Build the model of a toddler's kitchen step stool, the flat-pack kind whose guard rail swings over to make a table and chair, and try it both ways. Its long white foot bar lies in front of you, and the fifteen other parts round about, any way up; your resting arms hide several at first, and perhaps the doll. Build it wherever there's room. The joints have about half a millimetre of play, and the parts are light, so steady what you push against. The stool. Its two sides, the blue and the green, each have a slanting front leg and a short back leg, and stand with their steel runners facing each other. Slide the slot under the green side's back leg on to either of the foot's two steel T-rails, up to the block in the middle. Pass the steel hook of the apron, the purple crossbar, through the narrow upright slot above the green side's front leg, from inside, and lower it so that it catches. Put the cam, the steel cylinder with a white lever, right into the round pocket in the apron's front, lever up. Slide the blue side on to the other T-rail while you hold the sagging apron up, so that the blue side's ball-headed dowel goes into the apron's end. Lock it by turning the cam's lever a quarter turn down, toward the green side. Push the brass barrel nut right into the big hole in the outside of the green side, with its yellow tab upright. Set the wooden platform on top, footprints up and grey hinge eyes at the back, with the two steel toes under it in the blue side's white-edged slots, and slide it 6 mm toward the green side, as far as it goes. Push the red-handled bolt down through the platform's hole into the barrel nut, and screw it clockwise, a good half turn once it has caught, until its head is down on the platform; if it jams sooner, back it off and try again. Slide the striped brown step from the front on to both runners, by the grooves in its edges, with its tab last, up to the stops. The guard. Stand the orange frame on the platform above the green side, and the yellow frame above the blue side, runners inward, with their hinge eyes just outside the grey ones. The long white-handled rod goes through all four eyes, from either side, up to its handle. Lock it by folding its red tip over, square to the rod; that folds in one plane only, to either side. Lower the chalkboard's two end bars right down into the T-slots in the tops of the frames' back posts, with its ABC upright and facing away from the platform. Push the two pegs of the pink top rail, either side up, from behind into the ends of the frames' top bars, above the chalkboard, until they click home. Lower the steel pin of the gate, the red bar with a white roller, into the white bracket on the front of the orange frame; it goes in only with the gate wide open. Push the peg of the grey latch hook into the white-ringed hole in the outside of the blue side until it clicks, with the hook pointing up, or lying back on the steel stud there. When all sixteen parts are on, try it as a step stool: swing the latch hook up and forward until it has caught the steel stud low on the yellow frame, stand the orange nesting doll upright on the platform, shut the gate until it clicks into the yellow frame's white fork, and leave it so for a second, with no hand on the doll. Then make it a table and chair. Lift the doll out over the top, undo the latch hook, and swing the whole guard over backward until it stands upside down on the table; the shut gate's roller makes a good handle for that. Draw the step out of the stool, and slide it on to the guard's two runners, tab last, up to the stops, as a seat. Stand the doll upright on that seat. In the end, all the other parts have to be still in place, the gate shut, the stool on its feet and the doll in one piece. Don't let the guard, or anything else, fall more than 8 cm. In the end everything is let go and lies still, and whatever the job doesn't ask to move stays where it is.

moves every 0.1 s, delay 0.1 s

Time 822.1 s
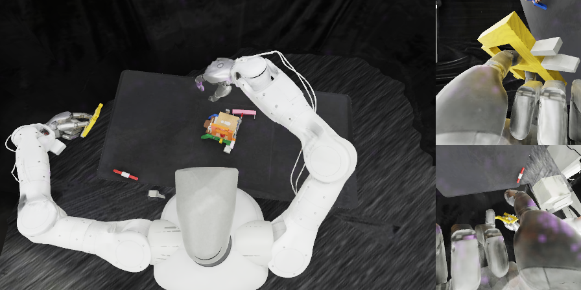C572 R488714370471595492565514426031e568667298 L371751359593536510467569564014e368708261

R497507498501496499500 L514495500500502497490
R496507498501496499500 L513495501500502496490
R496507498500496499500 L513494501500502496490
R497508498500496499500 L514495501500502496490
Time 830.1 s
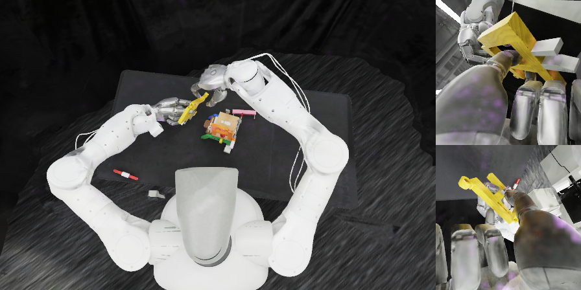C572 R485722368476597491574512434032e572684306 L473736364593479470536572560014e384704292

L503500501
Re502506501 L503499501500500499490
Re502506501 L504499501
L504499501
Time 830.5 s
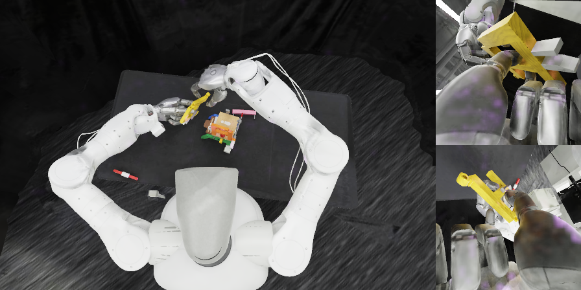C572 R485722368476597491574512434032e572685306 L475736365593478470536571560014e385704293

L504500501500500499490
L504499501
L504499500
L503499501
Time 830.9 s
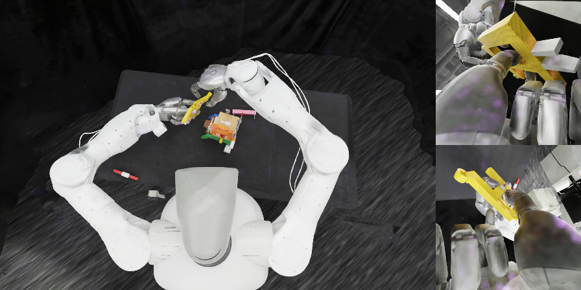C572 R484722368475596491574513434032e572685306 L476736365593478470537571560014e386704294

L503499501500501499490
L504499501
L504499500
L504499501
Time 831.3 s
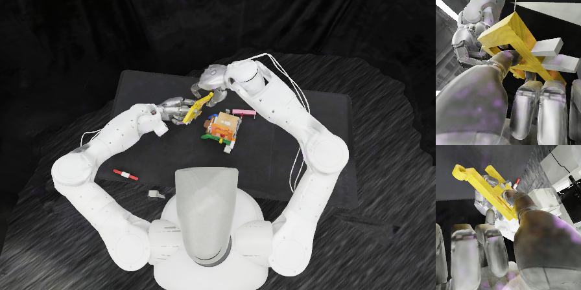C572 R485722368476597491574512434032e572685306 L478736365592477469538571559014e387704295

L502500501
hold
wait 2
R498503499501500499500
R496506499502500498500
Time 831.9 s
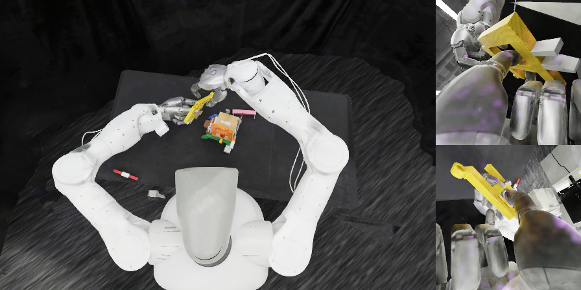C572 R484723368476597491574512434032e572685306 L479736365592477469538571559014e387704295

R496508499
R497508499
R498508499
R498507499
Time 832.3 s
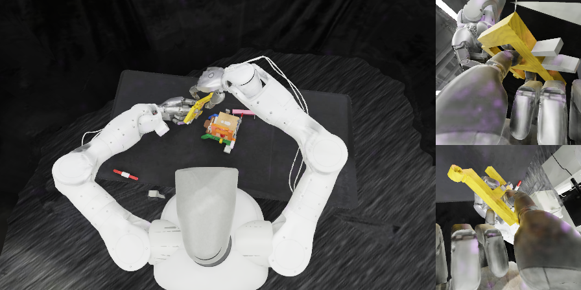C572 R483726368477597492574512434032e572686306 L478736365592477469538571560013e387704295

R498506500
R498506500
R499505500
R499504499
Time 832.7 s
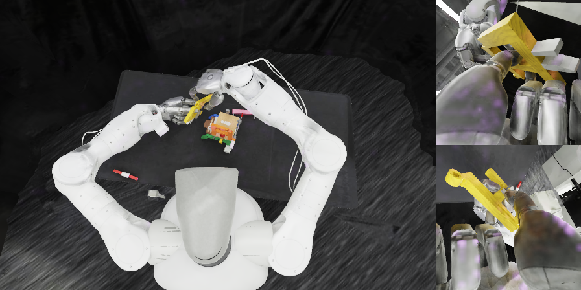C572 R483728367477597492574512434032e572687307 L478736365592477469538571560013e387704295

R499504499
R499504500
R499504500
R499504500
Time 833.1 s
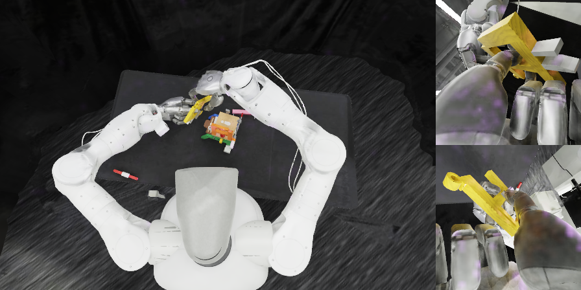C572 R482730367477597492575512434032e572687307 L478736365592477469538571560013e387704295

R499504500
R499503499
R499503499
R499502500
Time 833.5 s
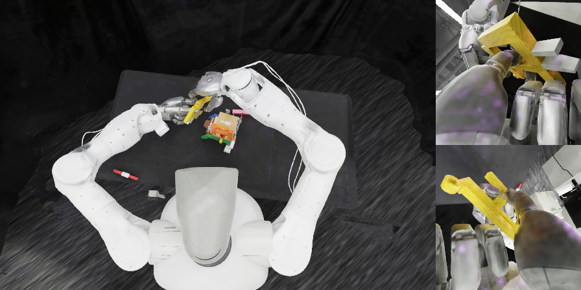C572 R482731367477597492575512434032e571688307 L478736365592477469538571560013e387704295

R498502500500500499492
R498502499500500499492
R499502499
R499501499500500500493
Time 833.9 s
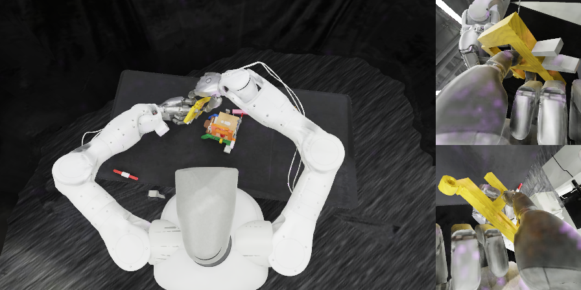C572 R481732367478597492575511434026e571688307 L478736365592477469538571560013e387704295

R498501499500500500493
R498501499500500500494
R498500499
R499500500500500501485
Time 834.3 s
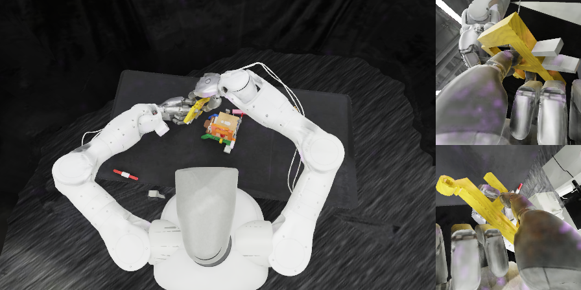C572 R481733367478597492575511434016e571688307 L478736365592477469538571560013e387704295

R499500500500500501487
R500500500500500500493
R500500500500500500493
R500500500500500500493
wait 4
L500500500500500500514
L500500500500500500509
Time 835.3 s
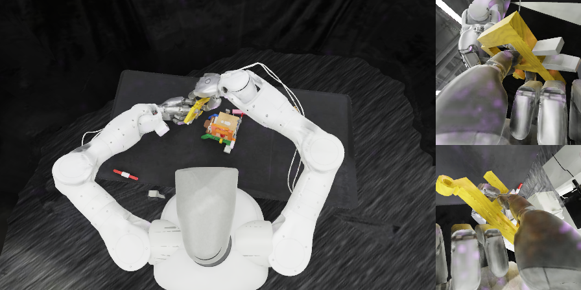C572 R480733367478597492574512434010e571688307 L479736365592477469538571559013e387704295

L500500500500500500507
hold
hold
hold
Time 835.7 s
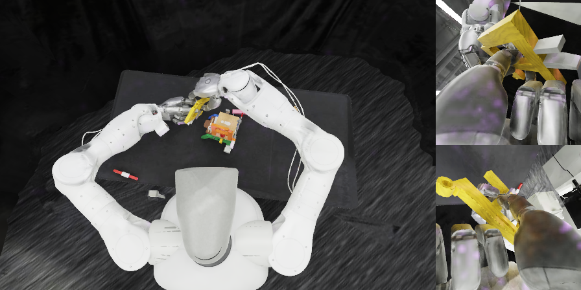C572 R480733367478597492574512434009e571688307 L479736365592477469538571559018e387704295

L499501499500500500513
L498501498500500500513
L498502498500500500507
L498501499
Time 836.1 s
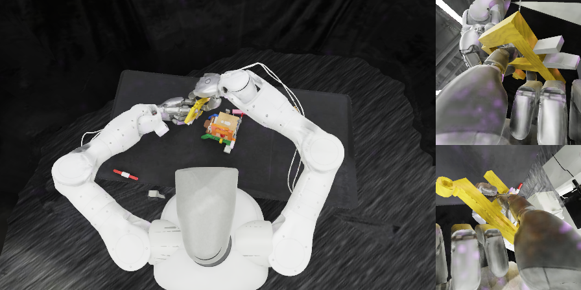C572 R480733367478597492574512434009e571688307 L478736365592477469538571560029e387704295

hold
hold
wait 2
L498501500
L495502501
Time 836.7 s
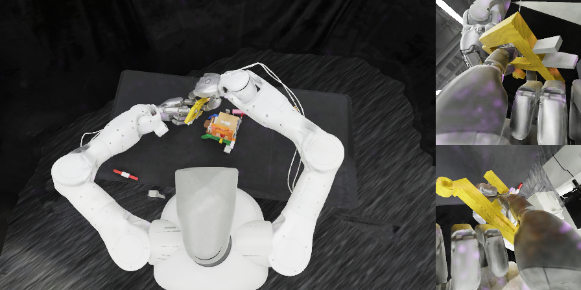C572 R480733367478597492574512434009e571688307 L477736365592477469538571560030e386704295

L493503502
L493503502
L494502502
L494502502
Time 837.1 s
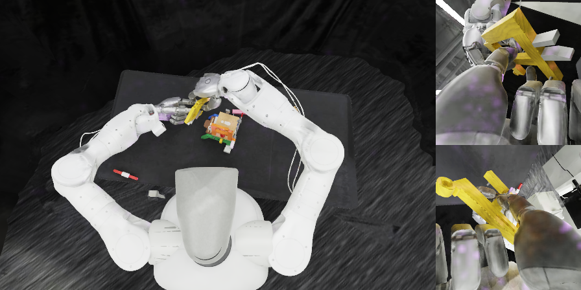C572 R480733367478597492574512434009e571688307 L475737365592477469538571560030e386705294

L494502502
L496501501
L497501501
L496502501
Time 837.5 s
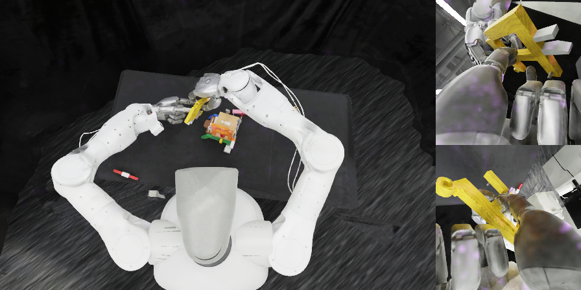C572 R480733367478597492574512434009e571688307 L473737366592477469538571560030e386705294

L496502501
L496501501
L497501501
L497502501
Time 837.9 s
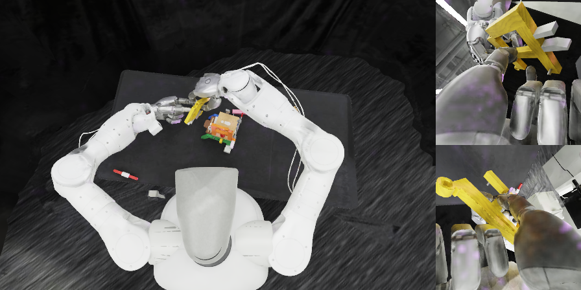C572 R480733367478597492574512434009e571688307 L471738367592477469538571560030e386705294

L496502501
L496501501
L497501501
L497501501
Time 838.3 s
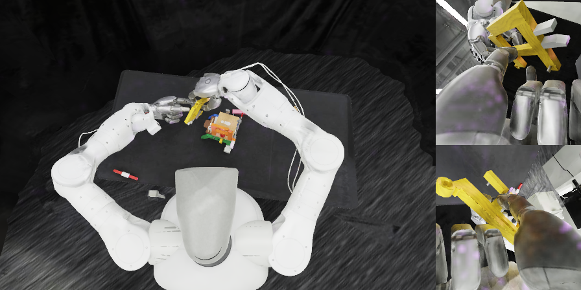C572 R480733367478597492574512434009e571688307 L470738367592477469538571560030e386706294

L496501501
L496502501
L498502500
hold
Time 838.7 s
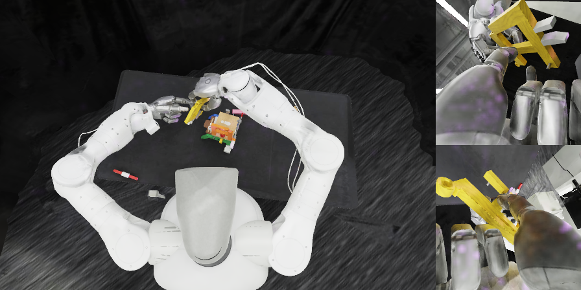C572 R480733367478597492574512434009e571688307 L469739368592477469538571560030e386706294

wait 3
R501494500500501501494
R502488501499502501494
R502487502
R502487502499502502494
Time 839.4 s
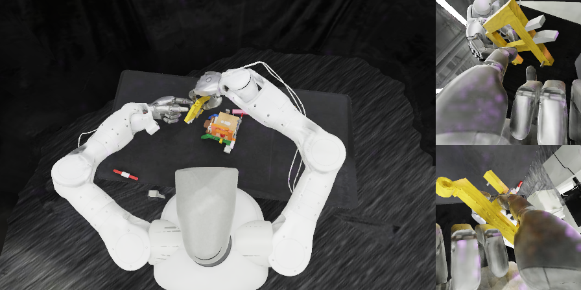C572 R481730367477597492573512433009e572687307 L469739368592477469538571560030e386706294

R503486502499503503494
R504486503499503502494
R503487502499503502494
R503487502499503502494
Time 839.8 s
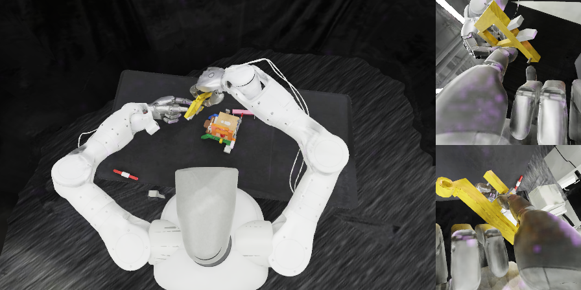C572 R482724368474596492570513430009e573686306 L469739368592477469538571560030e386706294

R503486503499502502494
R503486503499502503494
R502491501
R503492502499503502494
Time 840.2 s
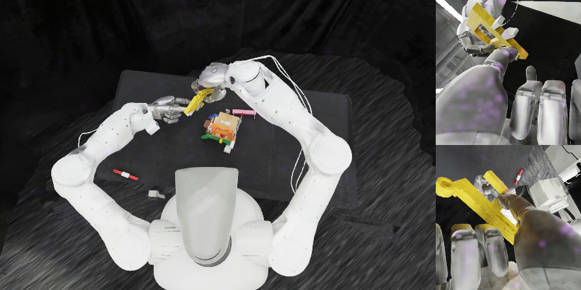C572 R483719369470595491568515428009e574685305 L469739368592477469538571560030e386706294

R504489503499504503494
R506487504499505503494
R505487504499505503494
R505487504498504504494
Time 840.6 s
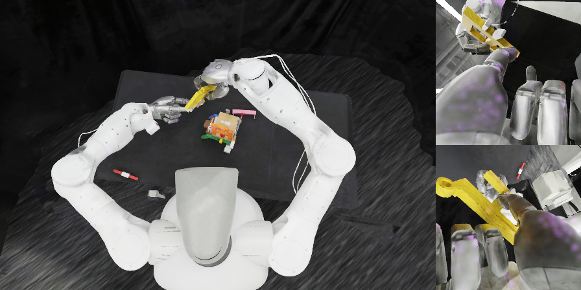C572 R485714370466594492563517424009e576685304 L469739368592477469538571560030e386706294

R505487504498504504494
R504491504499503503494
R505492504499504503494
R507490505498506505494
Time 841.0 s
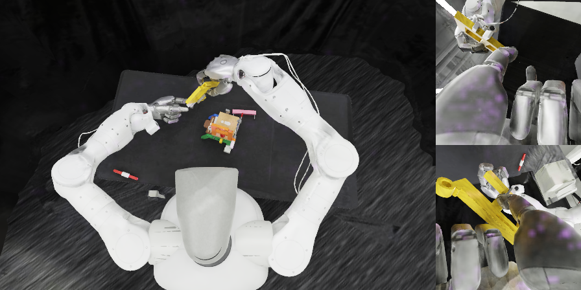C572 R487709371460592492558518420009e578685303 L469739368592477469538571560030e386706294

R508490506498507506494
R508491506498507505494
R506493504498505504494
R507495505497506505494
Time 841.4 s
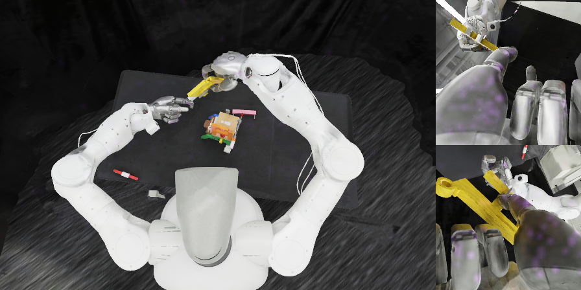C572 R490705373453588494548520415009e581686301 L469739368592477469538571560030e386706294

R510497508497508507494
R511497509497509508494
R507498505498505505494
R507502505498505504494
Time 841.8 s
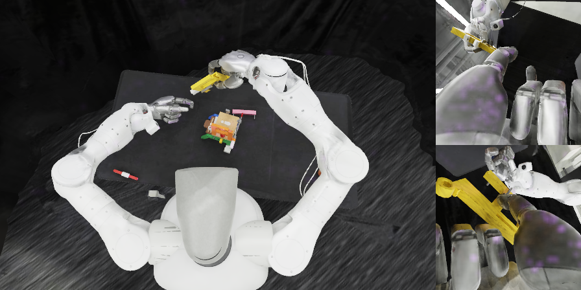C572 R494704376445583496537521410009e585688300 L469739368592477469538571560030e386706294

R509505507497508506494
R511506508497509507494
R507504505498506505494
R506507505498505504494
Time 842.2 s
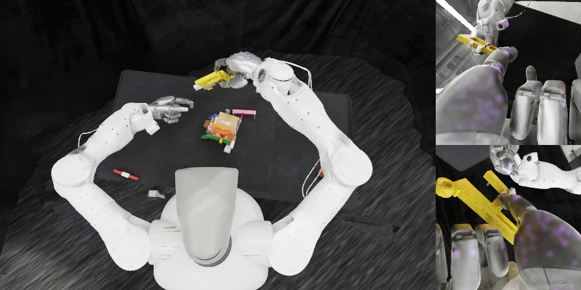C572 R498705379438578500526520406009e588691298 L469739368592477469538571560030e386706294

R507510505498505505494
R508511506498506505494
R507511506498506505494
R506510505498505505494
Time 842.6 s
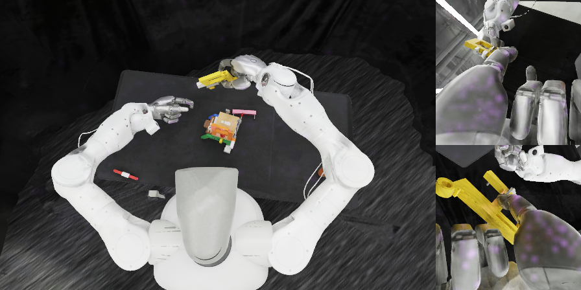C572 R500709381432574503517520403009e591694296 L469739368592477469538571560030e386706294

R506510504498505504494
R506512504498505504494
R506513504498504504494
R505513504498504503494
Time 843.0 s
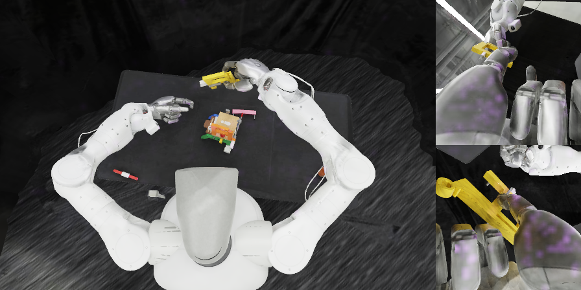C572 R503714382428569506509518402009e593697295 L469739368592477469538571560030e386706294

R505513504498505503494
R505513504498505504494
R505511503499503503494
R504511503499503503494
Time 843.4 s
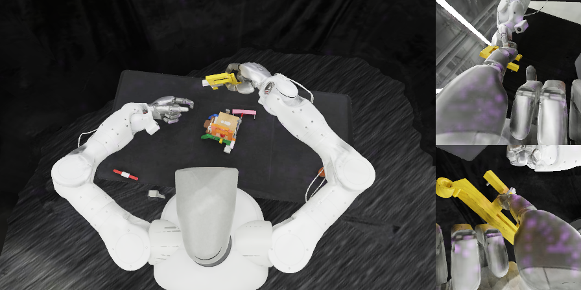C572 R505719384425566509502516401009e594700294 L469739368592477469538571560030e386706294

R504512503499503503494
R504514503498504503494
R504514503499504503494
R504514503499503502494
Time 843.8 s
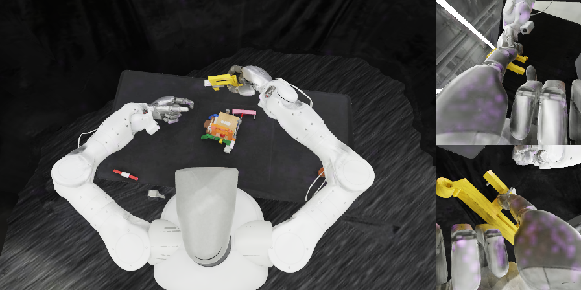C572 R507724385423562512496515401009e595703294 L469739368592477469538571560030e386706294

R504514503498503502494
R504514503498503503494
R505513503499503503494
R504513503499503503494
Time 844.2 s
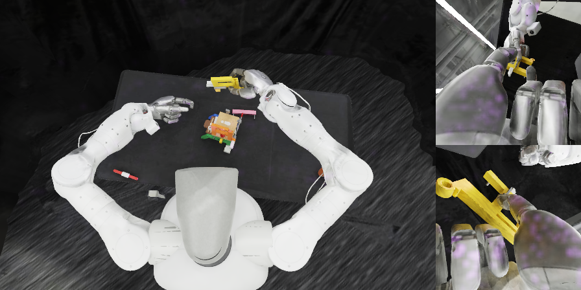C572 R508730386421560514492513401009e596705293 L469739368592477469538571560030e386706294

R503513502499503503494
R503514502499503502494
R503514502499503502494
R504514503499503502494
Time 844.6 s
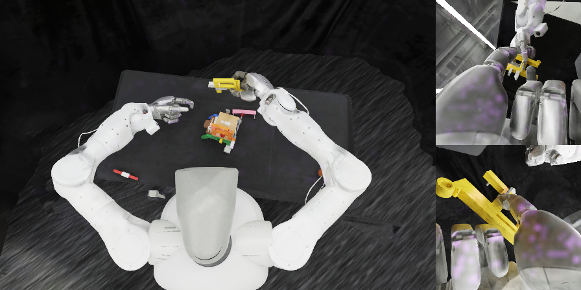C572 R510735387420557517487512402009e596708293 L469739368592477469538571560030e386706294

R504514503499503503494
R503514502499503503494
R503514502498502502494
R502509501
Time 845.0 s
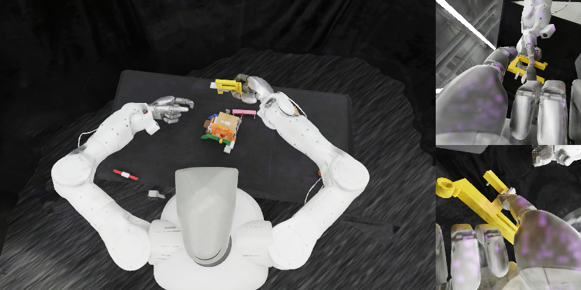C572 R511741389419555520482510402009e596711293 L469739368592477469538571560030e386706294

R501509501499502501494
R502512502500502502494
R502515502499502502494
R503514502499503502494
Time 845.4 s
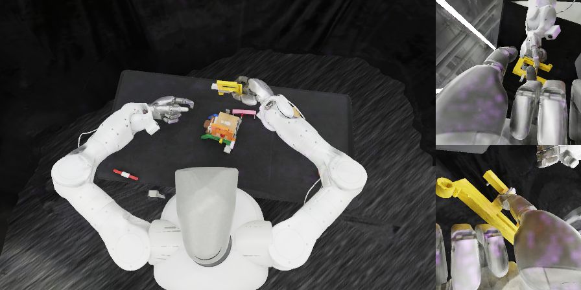C572 R512745389418553522480508402009e595713293 L469739368592477469538571560030e386706294

R503514502499503502494
R502515502499502502494
R502514502499502502494
R503514502499502502494
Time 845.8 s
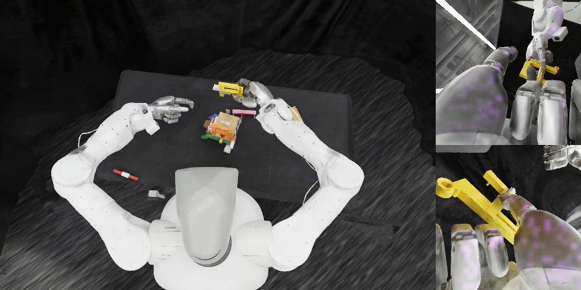C572 R513751390417551524476506403009e595716293 L469739368592477469538571560030e386706294

R502509501
R501509501499501502494
R501512501499502502494
R502515501499502502494
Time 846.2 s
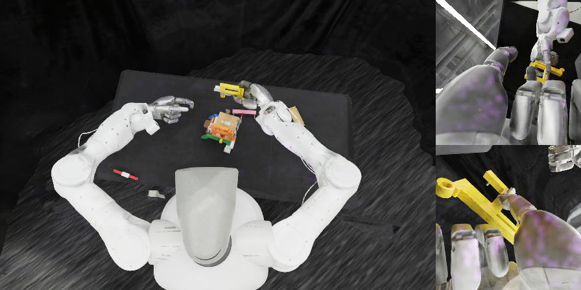C572 R514756391417549525473505404009e594718293 L469739368592477469538571560030e386706294

R502514502
R502514502500502501494
R502514501499502502494
R502515501499502502494
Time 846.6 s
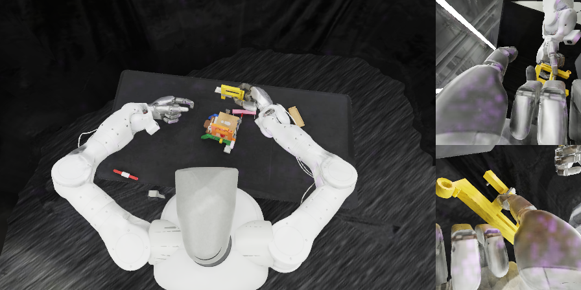C572 R515762392416547527471504404009e593721294 L469739368592477469538571560030e386706294

R502514502499502502494
R501509501
R501509500
R501511501500501501494
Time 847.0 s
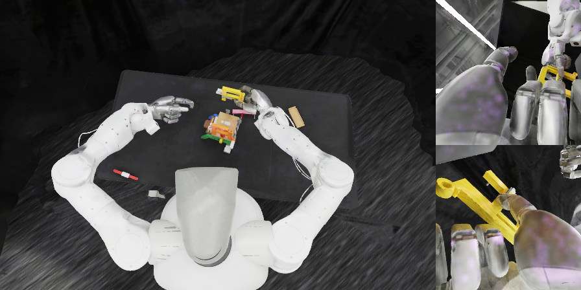C572 R516767392416546529469502405009e591724294 L469739368592477469538571560030e386706294

R501512501
R501510501500502501494
R501509501
R500509500
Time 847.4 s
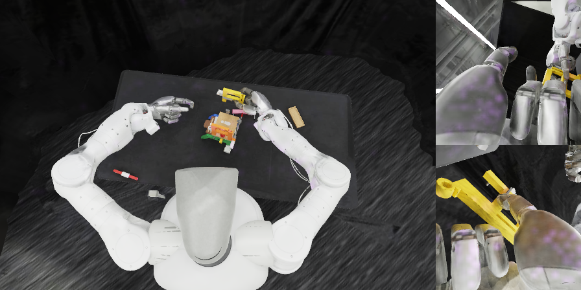C572 R517771393416545530467502406009e590726294 L469739368592477469538571560030e386706294

R500508500499501501494
R501507501
R501506501
R500505500
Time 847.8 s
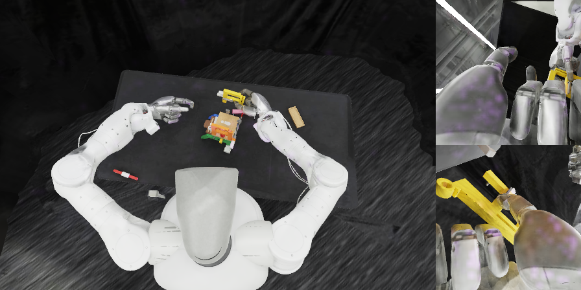C572 R517774393416545531466501406009e589728294 L469739368592477469538571560030e386706294

R500505500500501501494
R501505500
R500505500
R500503501
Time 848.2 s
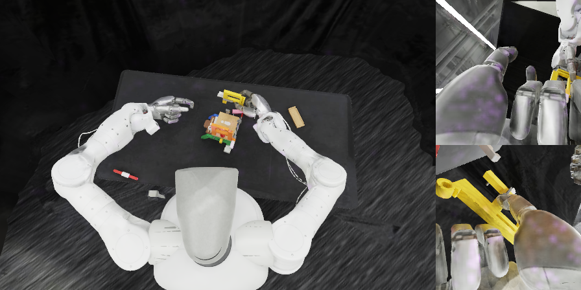C572 R517776393416544532465501406009e589729294 L469739368592477469538571560030e386706294

R500502500
R500503500
R500504500499500501494
R500504500
